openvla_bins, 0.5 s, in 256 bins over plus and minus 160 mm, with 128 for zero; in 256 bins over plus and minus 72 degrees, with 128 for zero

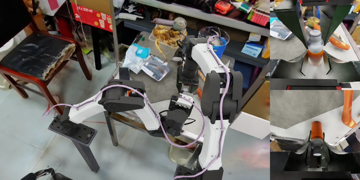R 221 9 926, 1 57 82, 99 13 -10, 37. L 219 42 952, 35 -76 55, 94 29 -20, 44. Camera 854, 0 -58 -81

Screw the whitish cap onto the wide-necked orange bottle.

131 131 126 128 181 202 86 128 128 128 128 128 128 0
